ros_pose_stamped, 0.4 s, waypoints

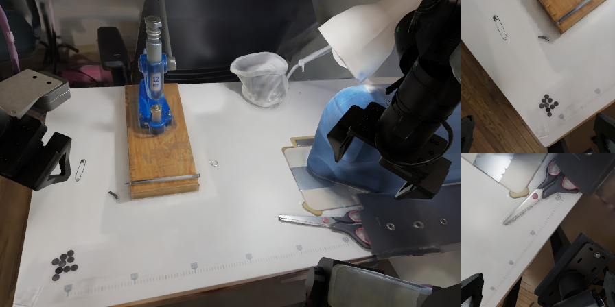R 136 -306 228, 8 -11 -99, -81 -58 1, 89. L 241 142 207, 28 -21 -94, -59 -81 1, 88. Camera -78 7 563, 62 -27 -74, -25 -96 14
right_pose: {position: {x: 0.1364, y: -0.3064, z: 0.2275}, orientation: {x: 0.888, y: -0.455, z: 0.060, w: 0.034}}
right_gripper: {position: 0.0891}
left_pose: {position: {x: 0.2415, y: 0.1417, z: 0.2071}, orientation: {x: 0.935, y: -0.305, z: 0.170, w: 0.059}}
left_gripper: {position: 0.0883}

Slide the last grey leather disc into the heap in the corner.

right_pose: {position: {x: 0.1357, y: -0.3066, z: 0.2276}, orientation: {x: 0.887, y: -0.456, z: 0.063, w: 0.036}}
right_gripper: {position: 0.0896}
left_pose: {position: {x: 0.2425, y: 0.1485, z: 0.2026}, orientation: {x: 0.941, y: -0.294, z: 0.159, w: 0.048}}
left_gripper: {position: 0.0895}
